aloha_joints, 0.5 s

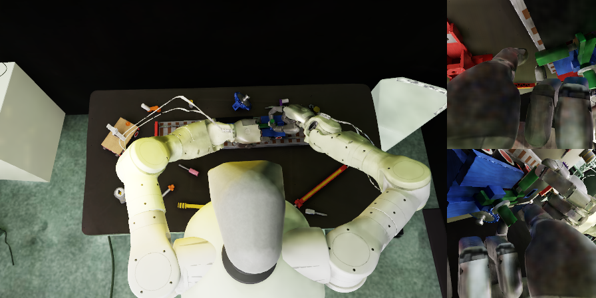R joints 77 -52 -16 82 -67 -16 10, 500 -146 111, 4 75 -66, -100 4 -1, 17, tips -29 -84 196, -26 -104 196, -15 -76 100, 4 -80 92, 22 -87 79. L joints 93 -13 -42 72 -110 -32 11, 435 -93 78, 8 -34 -94, 26 -90 35, 23, tips -32 89 193, -31 118 193, -12 79 97, 5 80 91, 24 86 80. Camera 3 52 1301, 32 -1 -95, -7 -100 -1
[1.629, -0.230, -0.729, 1.253, -1.920, -0.550, 0.197, 0.24, -0.032, 0.089, 0.193, -0.031, 0.118, 0.193, -0.012, 0.079, 0.097, 0.005, 0.080, 0.091, 0.024, 0.086, 0.080, 1.351, -0.899, -0.284, 1.432, -1.171, -0.284, 0.171, 0.18, -0.029, -0.084, 0.196, -0.026, -0.104, 0.196, -0.015, -0.076, 0.100, 0.004, -0.080, 0.092, 0.022, -0.087, 0.079]

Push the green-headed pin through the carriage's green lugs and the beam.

[1.625, -0.232, -0.735, 1.267, -1.932, -0.552, 0.177, 0.00, -0.026, 0.100, 0.185, -0.027, 0.104, 0.185, -0.012, 0.079, 0.097, 0.005, 0.080, 0.091, 0.024, 0.086, 0.080, 1.351, -0.899, -0.284, 1.432, -1.171, -0.285, 0.171, 0.20, -0.029, -0.084, 0.196, -0.026, -0.104, 0.195, -0.015, -0.076, 0.100, 0.004, -0.080, 0.092, 0.022, -0.087, 0.079]
